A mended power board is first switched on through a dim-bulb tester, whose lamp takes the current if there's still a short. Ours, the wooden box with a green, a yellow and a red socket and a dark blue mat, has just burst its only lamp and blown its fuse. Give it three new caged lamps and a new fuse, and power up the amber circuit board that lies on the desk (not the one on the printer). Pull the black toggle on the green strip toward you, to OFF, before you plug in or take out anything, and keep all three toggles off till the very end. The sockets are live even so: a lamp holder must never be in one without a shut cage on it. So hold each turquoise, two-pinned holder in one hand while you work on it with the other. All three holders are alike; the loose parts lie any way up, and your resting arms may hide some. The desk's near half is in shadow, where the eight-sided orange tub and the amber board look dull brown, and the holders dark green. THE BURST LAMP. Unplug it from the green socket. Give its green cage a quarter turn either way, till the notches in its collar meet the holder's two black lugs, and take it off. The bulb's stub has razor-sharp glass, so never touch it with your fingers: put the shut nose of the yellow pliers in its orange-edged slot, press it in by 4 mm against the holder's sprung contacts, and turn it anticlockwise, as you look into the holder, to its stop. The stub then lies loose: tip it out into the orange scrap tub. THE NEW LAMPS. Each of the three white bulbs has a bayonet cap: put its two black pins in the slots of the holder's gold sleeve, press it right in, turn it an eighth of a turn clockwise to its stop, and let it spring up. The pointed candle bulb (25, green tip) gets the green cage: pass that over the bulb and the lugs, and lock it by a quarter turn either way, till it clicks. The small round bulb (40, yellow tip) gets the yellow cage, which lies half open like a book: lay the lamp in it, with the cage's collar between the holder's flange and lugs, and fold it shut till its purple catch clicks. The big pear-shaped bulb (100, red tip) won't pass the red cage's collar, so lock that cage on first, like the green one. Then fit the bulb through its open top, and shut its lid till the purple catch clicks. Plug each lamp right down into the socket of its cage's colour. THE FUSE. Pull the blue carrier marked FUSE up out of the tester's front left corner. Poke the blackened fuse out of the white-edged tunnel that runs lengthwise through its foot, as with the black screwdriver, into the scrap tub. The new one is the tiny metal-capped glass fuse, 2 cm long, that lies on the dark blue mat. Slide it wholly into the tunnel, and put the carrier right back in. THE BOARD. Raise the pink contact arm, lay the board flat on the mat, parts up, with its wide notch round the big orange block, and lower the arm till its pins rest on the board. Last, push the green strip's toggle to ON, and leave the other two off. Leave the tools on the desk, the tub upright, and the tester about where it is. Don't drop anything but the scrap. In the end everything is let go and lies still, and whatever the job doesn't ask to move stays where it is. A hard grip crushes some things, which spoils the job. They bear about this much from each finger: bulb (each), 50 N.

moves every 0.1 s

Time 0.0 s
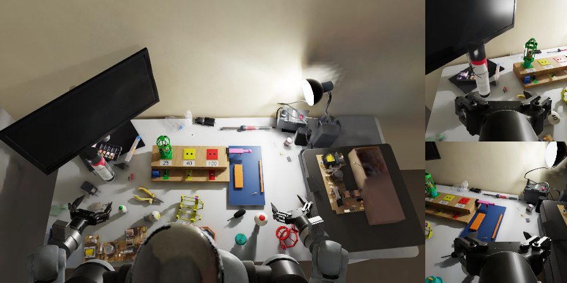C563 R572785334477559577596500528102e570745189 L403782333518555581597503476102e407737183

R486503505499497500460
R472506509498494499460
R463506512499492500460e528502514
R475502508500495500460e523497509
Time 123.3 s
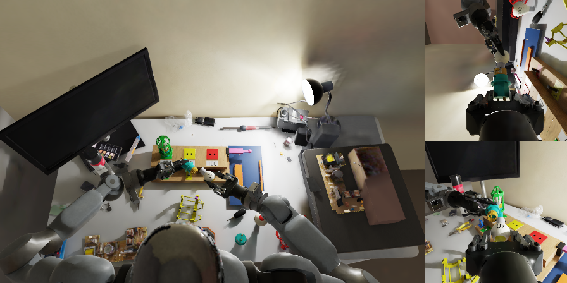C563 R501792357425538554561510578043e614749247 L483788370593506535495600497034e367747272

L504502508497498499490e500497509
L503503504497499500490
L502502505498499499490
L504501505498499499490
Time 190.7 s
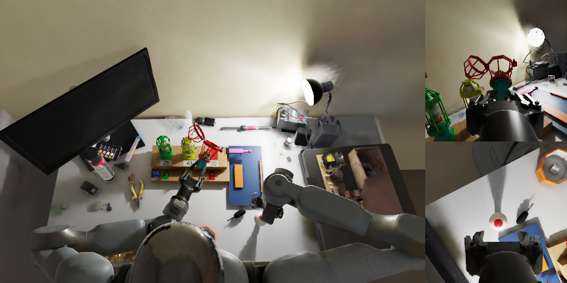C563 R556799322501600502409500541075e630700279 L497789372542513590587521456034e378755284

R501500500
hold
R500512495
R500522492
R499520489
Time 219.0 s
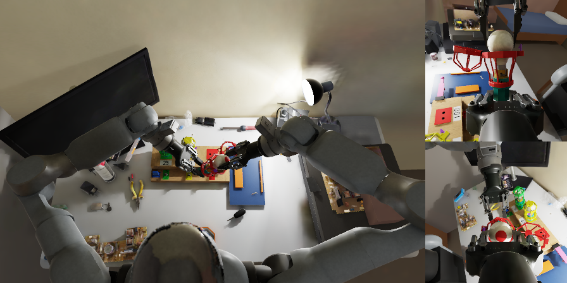C563 R512749353432574502535529589054e619662289 L500769352568565467474479406034e379710320

R500502499500499499519e495491502 L498502501
R501501498499500499517
R500500499499500500507
hold
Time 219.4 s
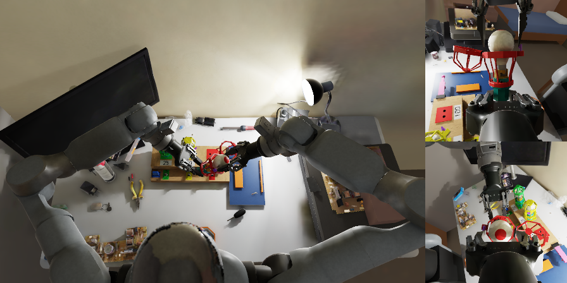C563 R512749353433574502535529589071e618660289 L499770352568566467475479405034e379710320

hold
hold
hold
R510489499 L492502499504504505490
R520478499 L482504498508507511490
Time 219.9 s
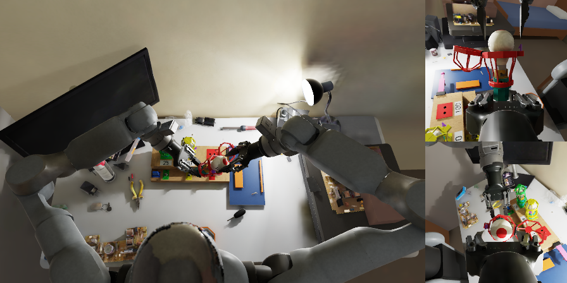C563 R514747352433574500534530589071e619660288 L496771352563570468474481406034e379708321

R516481503 L489500498507506508490e501475505
R513487503498502502522e496485490 L489500496507507508490e502473505
R515488499494502503522e493481493 L481505496509509512490
R510500501489504504516 L479503496510510514490
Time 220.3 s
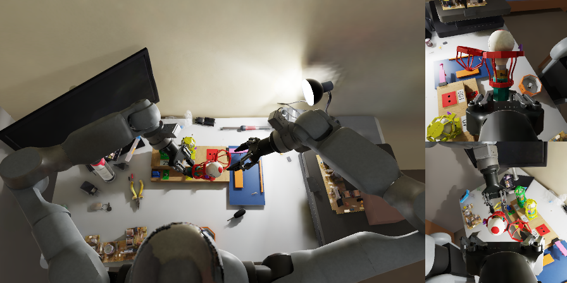C563 R519741352430572498534536587090e618657284 L489772352549583471466487407034e380698322

R498513501485505507505 L480502496510510514490
R493522498482504507500 L480503495510510513490
R493522498482504507500e484499531 L479503495510510513490e507465503
R492520499483505507500e483499530 L479504495510510514490e510461504
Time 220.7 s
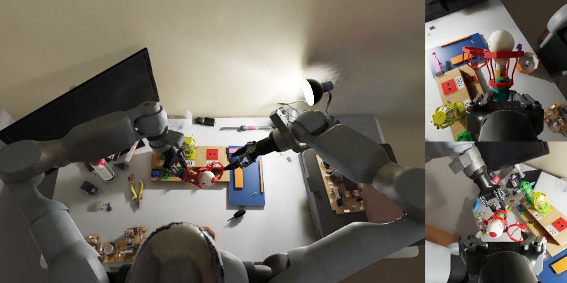C563 R516747351422561486533560573092e615658294 L480774351528594479456493410034e382687324

R495523498483505506500 L478503497510510515490
R494522498483504507500 L478504496510510514490
R493522498483504508500 L479504495510510514490
R492521499483505508500 L479504495510510514490e515465501
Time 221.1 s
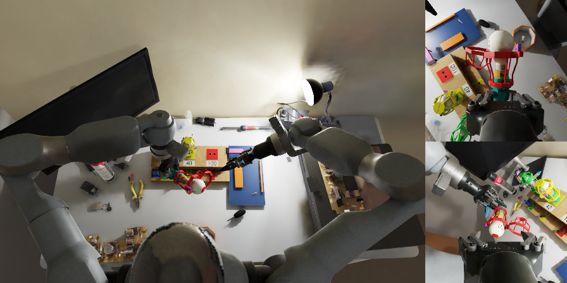C563 R513754350414547478529579554092e610663305 L471776351507599491446496416034e386677324

R492521498483505507500e484516529 L479503495509510514490e519462501
R492521498483504507500e482517529 L486501497506506509490
R493523497483504506500 L496501498502503503490
R492523499482505507500
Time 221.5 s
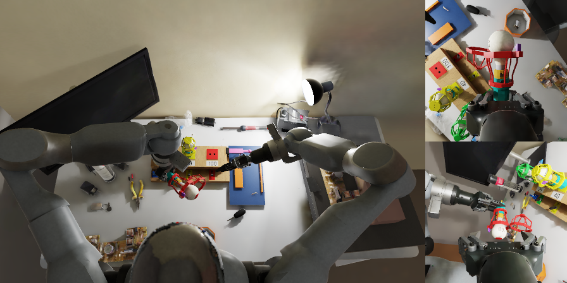C563 R509762349408530475522593531092e605671315 L466777349496600498441496420034e390668325

R489519501484504507500 Le507483498
R492514501491502504500 Le509480497
R492507504497500501500 L499499502
R491501507e487499510
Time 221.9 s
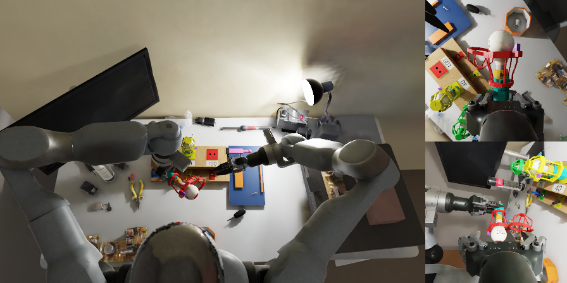C563 R505766350406522474518596519092e602678321 L466777350496600498440496420034e392664324

R490500507e487497510
R493502504 Le507484497
R495502505 Le508482497
R495502504 L499499501
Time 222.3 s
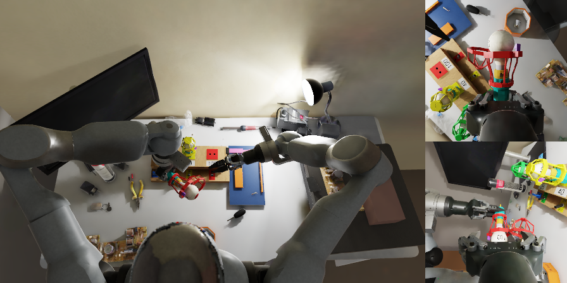C563 R502766352406522474518596520092e598678324 L466777350496600498440496420034e394661324

R495501504
R495501503
R495501503 Le507487497
R497501502e493497504 Le507487497
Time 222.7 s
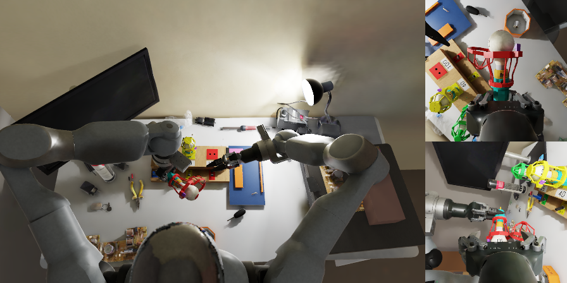C563 R500766354406522474517597520092e597678325 L466777349496600498440496420034e395659323

Re494497503 L499499502
hold
hold
hold
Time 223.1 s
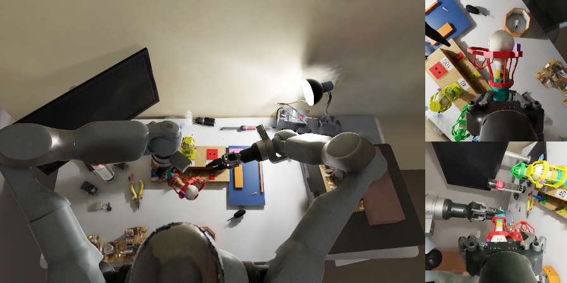C563 R500766354406522474518596519092e596678326 L466777350496600498440496420034e396658323

hold
hold
hold
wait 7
R493501497500507501500
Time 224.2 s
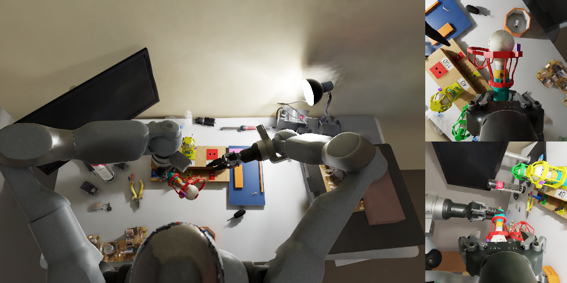C563 R500766354406523474518596520092e596678326 L466777350496600498440496420034e396658323

R486503494500514502500
R484503485499515504500
R483503484500515504500
R482503485500515504500
